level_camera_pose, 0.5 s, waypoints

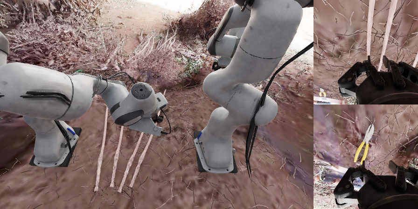R 405 661 819, 4 99 14, -96 0 29, 72. L -33 712 500, 6 95 30, -96 -3 27, 41. Camera 773, 0 76 65, 100 0 0
R601665455504599514404500529072 L492678375506595530404497527041

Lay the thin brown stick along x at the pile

L497680372509594533403500526040
